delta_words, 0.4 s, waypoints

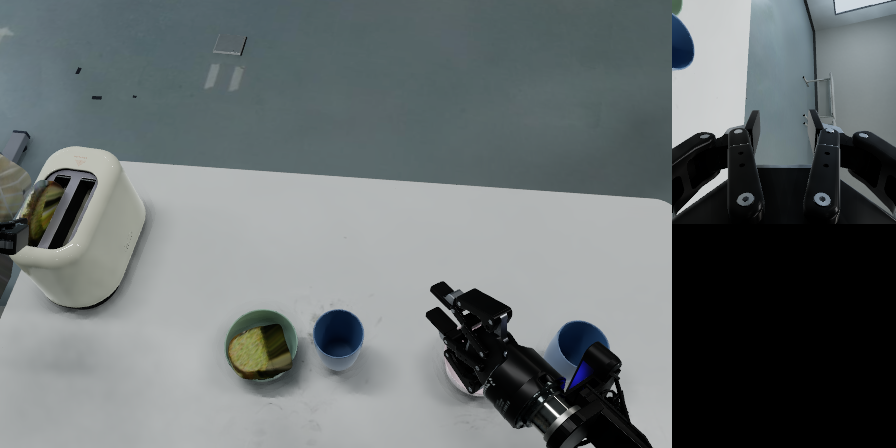R 126 643 267, -53 27 80, 3 -94 33, 44. L -457 666 393, 1 76 65, 99 9 -12, 51. Camera 911, 0 86 51, 100 0 0

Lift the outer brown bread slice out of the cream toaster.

R right 0 tipaway 0 close 1 L right 8 down 49 away 39 cw 1 open 1
